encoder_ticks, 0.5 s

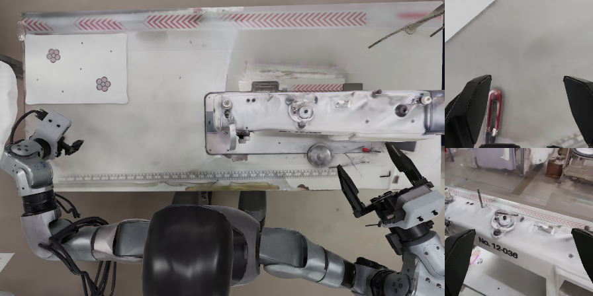R joints 25 -66 -109 -23 80 80 54, 174 -264 322, 85 44 -29, 45 -89 -3, 82. L joints 14 81 32 2 -13 44 -69, 198 394 67, 31 -6 -95, -54 -84 -12, 62. Camera 198 -35 768, -3 2 -100, 3 -100 -3
2332,1301,803,1782,2958,2963,2658,82,2203,2968,2416,2070,1905,2550,1259,62

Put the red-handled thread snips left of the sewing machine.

2332,1301,803,1782,2958,2963,2658,82,2002,3046,2154,2316,1911,2357,1208,55
